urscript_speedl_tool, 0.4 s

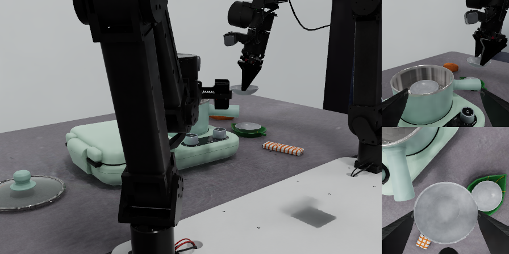R 148 193 1105, -21 98 3, 19 1 98, 78. L 4 166 887, 12 1 99, 99 0 -12, 87. Camera 361, 0 27 96, 100 0 0

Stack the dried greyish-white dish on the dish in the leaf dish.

speedl(in_tool([-0.062, 0.072, 0.059, -0.13, 0.01, 0.52]), a=5) # right
rq_move(66) # right
speedl(in_tool([0.000, 0.000, 0.000, -0.01, 0.02, 0.00]), a=5) # left
rq_move(0) # left
